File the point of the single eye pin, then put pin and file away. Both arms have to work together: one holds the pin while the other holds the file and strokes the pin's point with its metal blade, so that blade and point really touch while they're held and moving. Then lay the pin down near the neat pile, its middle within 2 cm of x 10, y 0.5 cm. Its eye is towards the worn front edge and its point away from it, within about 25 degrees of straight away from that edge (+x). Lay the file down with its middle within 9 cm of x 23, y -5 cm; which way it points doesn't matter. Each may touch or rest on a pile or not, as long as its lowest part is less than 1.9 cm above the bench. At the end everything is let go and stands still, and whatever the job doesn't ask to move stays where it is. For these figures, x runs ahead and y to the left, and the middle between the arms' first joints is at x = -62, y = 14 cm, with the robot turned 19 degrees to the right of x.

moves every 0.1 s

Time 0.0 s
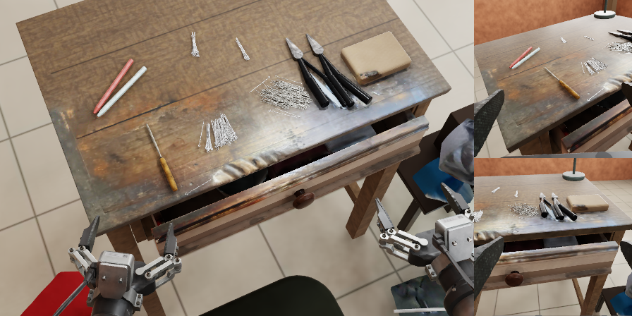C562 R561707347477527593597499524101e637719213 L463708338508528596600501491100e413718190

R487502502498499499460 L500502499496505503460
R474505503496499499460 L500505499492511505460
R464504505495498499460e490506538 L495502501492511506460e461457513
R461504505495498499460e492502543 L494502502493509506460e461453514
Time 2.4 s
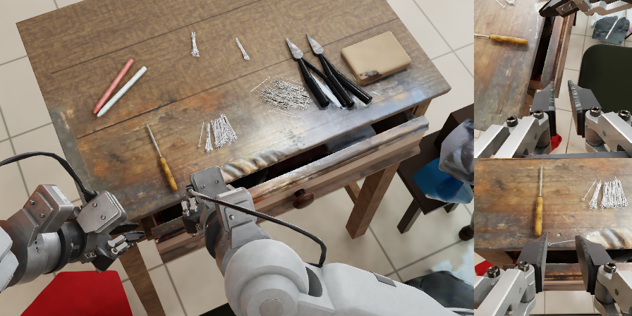C562 R482721354472566570593499538028e590703283 L463718334545580540564503423012e388650222

R487502504499500499500 L498502501497504503500e504485512
R487503502498499499500e495479514 L498502501496504503500e505484512
R489501503e499473516 L497501501497504503500
R494498506500500499500 L497501502498503502500
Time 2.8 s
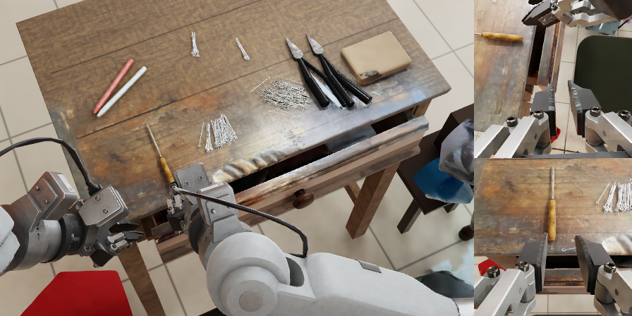C562 R478722355472568568592500539028e587696288 L463719334544583533559501419012e389645226

R494501503 L499501501498502501500
R492501501499500499500e498479511 L499501501498502501500e505485508
R492501501498500499500e500473513 L499501500498503501500e506482508
R495498505 L497501500498503502500
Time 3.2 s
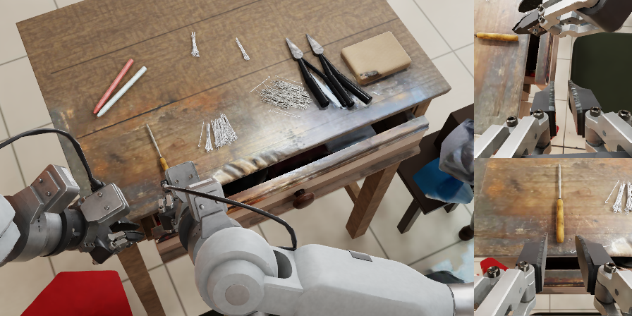C562 R475723355472570566592500539028e586690291 L463720334545584529556499417012e391641229

R497499504 L497501501
R498500500e502486505
R499500500e504487505 Le502493502
R501498502 Le502493502
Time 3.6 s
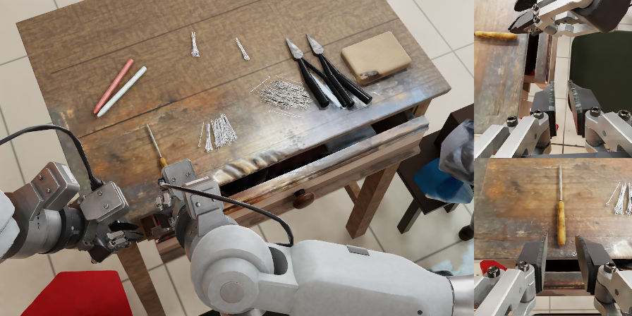C562 R474723355472570566592500539028e586686293 L463720334545585528555499417012e391640229

hold
hold
hold
hold
hold
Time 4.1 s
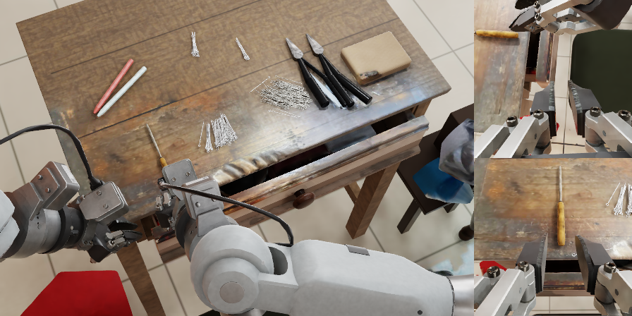C562 R474723355472569566592499539028e586686293 L463720334544585528555499417012e392639230

hold
hold
hold
R495507511
R491514521
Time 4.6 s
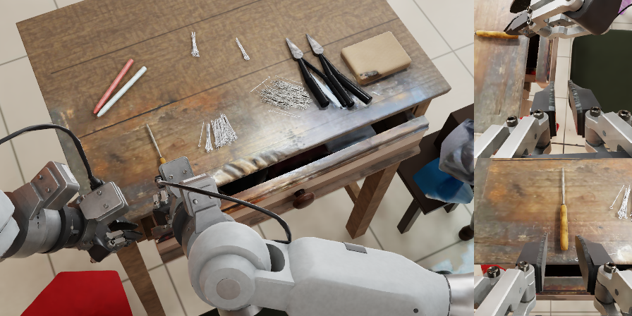C562 R472724358472569566592500539028e585686293 L463720334544585528555499417012e392639230

R496512517e497485506
R497511514500500499500e498481507
R496508516
R496511516
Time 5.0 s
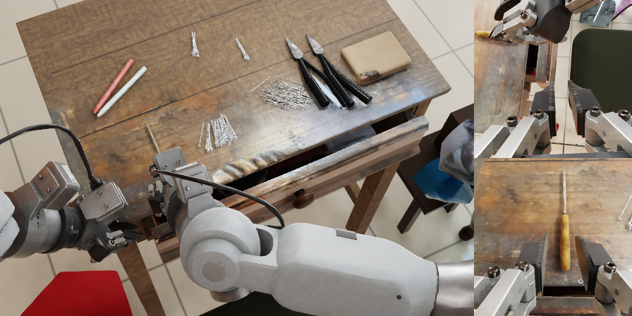C562 R469728364472569566592500540028e583681295 L463720334544585528555499417012e392639230

R498507509
R499507506e499490503
R499508505e499489503
R500508506
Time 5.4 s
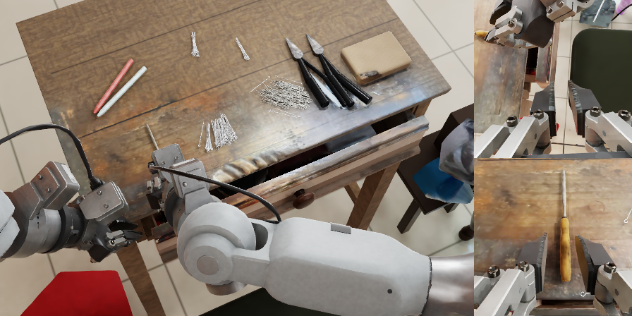C562 R469731366472570566592499540028e581679296 L463720334544585528555499417012e392639230

R499507504
R498507503
R499508501
R500510500e501497501
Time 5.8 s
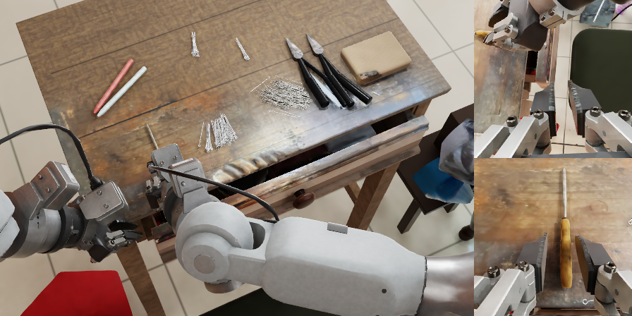C562 R468734367472569566592499539028e580679296 L463720334544585528555499417012e392639230

R500508500e501495501
R501503501
hold
hold
hold
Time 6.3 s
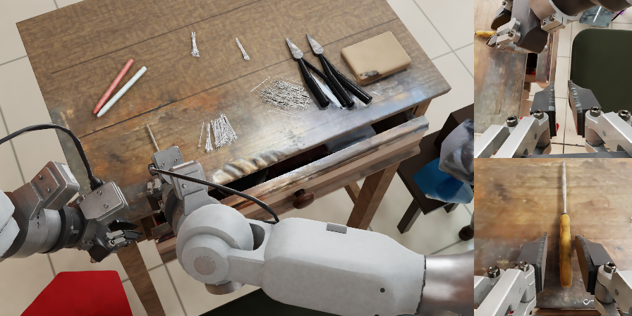C562 R468735367472569566592499539028e580678296 L463720334544585528555499417012e392639230

R499500499500499500472
R499500499500499500472
R501500500500500500482
R501500500500500500492
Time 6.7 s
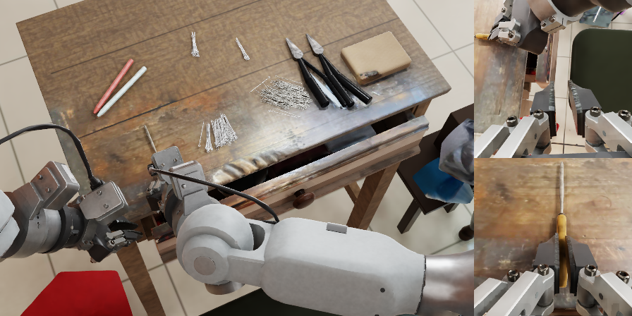C562 R468735367472569566592499540009e580678296 L463720334544585528555499417012e392639230

R501500500500500500492
R500500500500500500492
R502491500500499500492 L505503508
R503482501500497500492 L510506517
R510476506500491501492 L514510524
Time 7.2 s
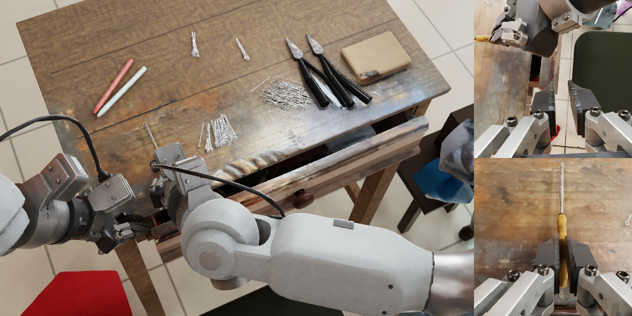C562 R469732367469570564590500544009e584675296 L465721338544585529555499417012e394638235

R517476508500486501492 L514511529e519489533
R526481512501485500492 L514512530e522487534
R523484510501484500492e537466497 L511513530
R524490508500484500492e532462496 L511512528
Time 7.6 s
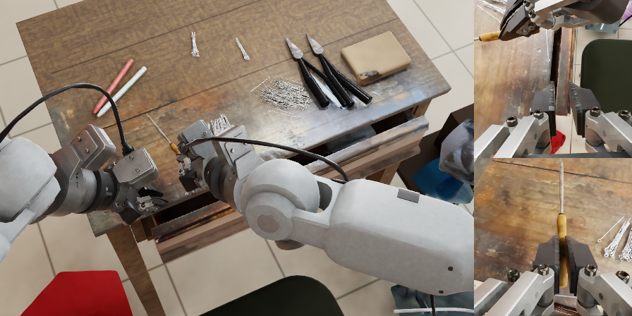C562 R476725370454569555577501564009e598666296 L471725350544585529555499416012e401635247

R526490511501484499492 L511511524
R519496510501491499492 L506506515
R517497509500493499492 L502502506e509490508
R512497504500489499492e507473498 Le507486504
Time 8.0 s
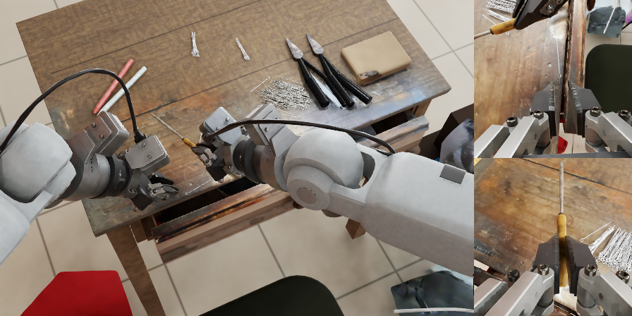C562 R482723372445570546565501576009e605658294 L474727355545585529555499417012e405634253

R519495511501491499492e507469497 L497501500
R514497510501496499492 L497501500
R511499507500497500492
R507499504500495500492 Le506490502
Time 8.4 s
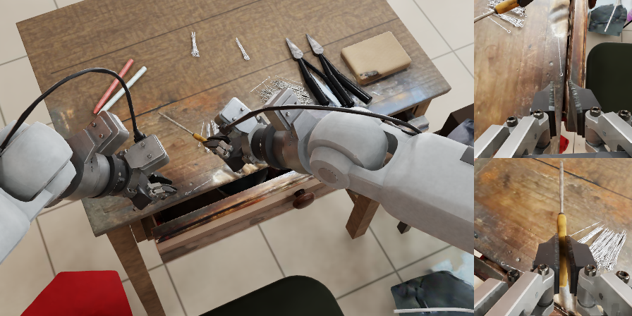C562 R487722374441570541557500582009e607651293 L474727355545585529555499417012e407632253

R511497507501495500492e500482499 Le507487503
R509497506501495500492e498480499
R510498506501496499492
R508498506500496499492
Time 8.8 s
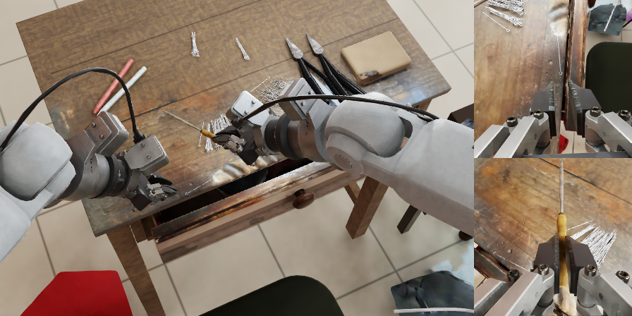C562 R490721375438570537551500586009e607646293 L473727355544585528555499417012e408629254

R506498505500497500492
R504498505 Le506490502
Re498494500 Le506491502
Re498494500
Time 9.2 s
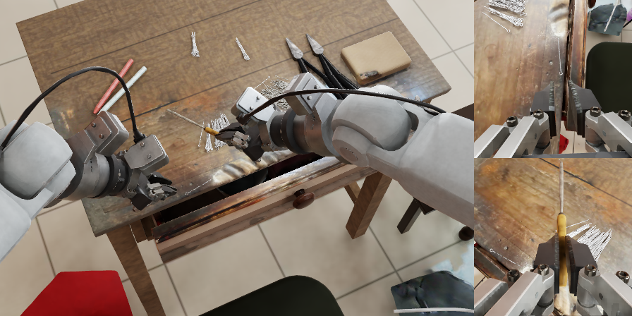C562 R491721376438570536550500587009e607645293 L473727355544585528555499417012e409627254

hold
hold
hold
hold
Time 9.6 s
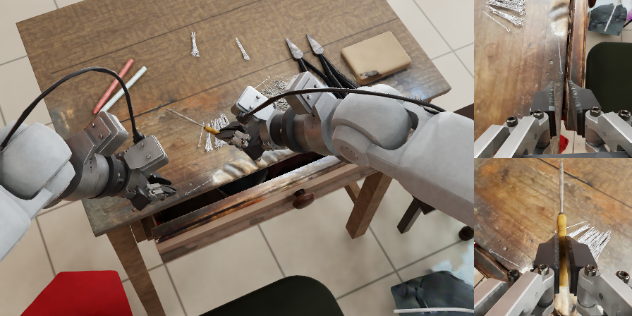C562 R491720376438569536550500587009e607644293 L473728355544585528555499417012e409627254

hold
hold
hold
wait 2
L508505505
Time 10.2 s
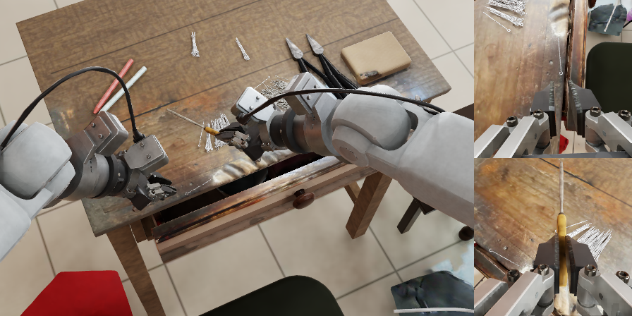C562 R491721376438569536550500587009e606644293 L474728356544585529555499417012e409627255

L515510509
L513509506
L510508505
L509508507
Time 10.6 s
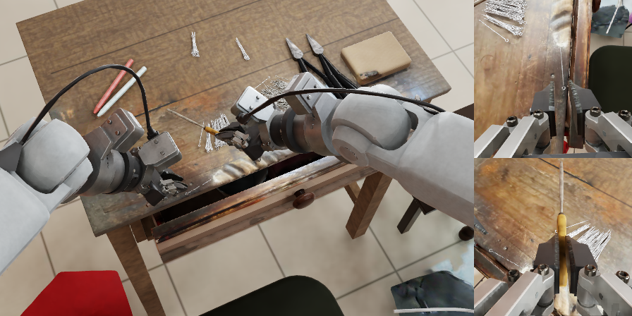C562 R491721376438569536550500587009e606644293 L478731359544585529555499417012e413628259

L511509506e512499511
L507509504e511498509
L502510503
L500509502
